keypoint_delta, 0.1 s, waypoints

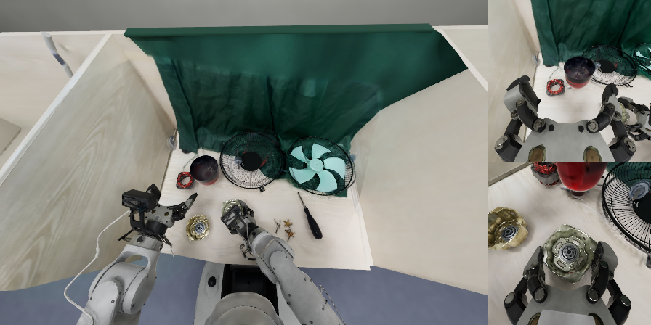R -63 646 83, -60 49 63, 72 0 69, 92. L -228 471 129, 17 26 95, 98 0 -18, 120. Camera 676, -2 90 43, 100 2 0

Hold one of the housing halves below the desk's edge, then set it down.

R511464492529500528470501471
